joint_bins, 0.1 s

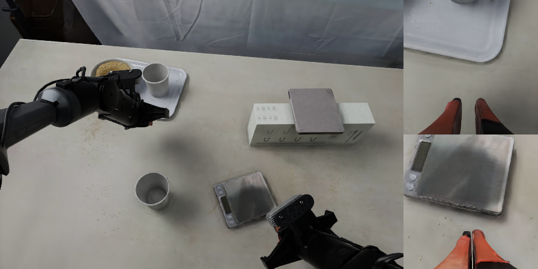R joints 39 78 -15 0 0 0, 196 -142 53, 42 31 -85, 63 -78 3, 2. L joints -14 109 -67 -13 31 -6, 414 190 75, 37 -16 -92, 2 -98 18, 9. Camera 61 7 642, 50 6 -86, 12 -99 0

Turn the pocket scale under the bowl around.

128 128 128 128 128 128 5 122 127 130 129 126 130 5
